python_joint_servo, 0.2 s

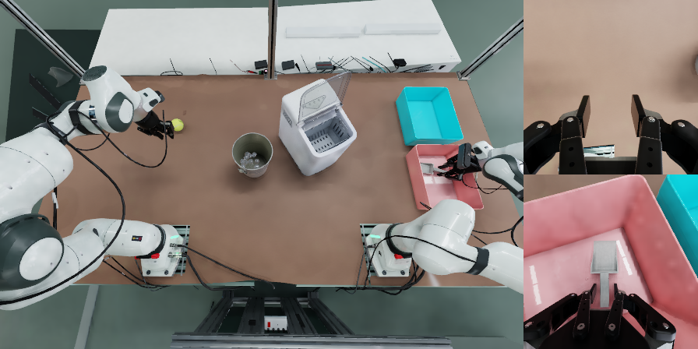R joints 52 -65 -107 -130 -61 122 -83, 331 -863 31, 11 28 -95, 93 -36 0, 40. L joints -4 -21 -1 -144 -9 122 0, 413 457 273, 0 -12 -99, -1 -99 12, 45. Camera -31 43 1066, 32 1 -95, 0 -100 -1
right.servo_j([0.903, -1.141, -1.868, -2.266, -1.069, 2.130, -1.454])
right.gripper.move(0.040)
left.servo_j([-0.068, -0.375, -0.012, -2.512, -0.155, 2.135, 0.003])
left.gripper.move(0.045)

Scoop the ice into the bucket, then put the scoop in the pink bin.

right.servo_j([0.854, -1.106, -1.781, -2.276, -1.005, 2.076, -1.471])
left.gripper.move(0.044)
